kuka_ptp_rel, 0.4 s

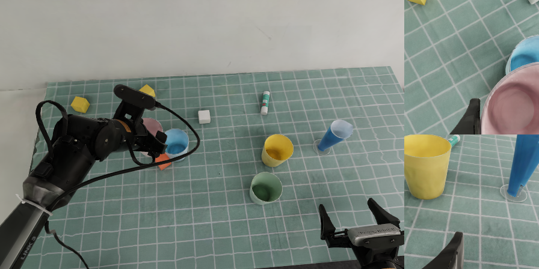R joints -2 -1 2 3 24 -12, 172 -299 100, 93 -3 -37, 2 -99 15, 100. L joints -21 87 -73 -4 52 8, 355 146 170, 41 -23 -88, -48 -88 1, 72. Camera 95 41 694, 43 -3 -90, -7 -100 0

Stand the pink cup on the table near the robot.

L: PTP_REL {A1 -18.40, A2 3.01, A3 1.64, A4 3.87, A5 -4.74, A6 -7.12}
L: GRIP(67.6)
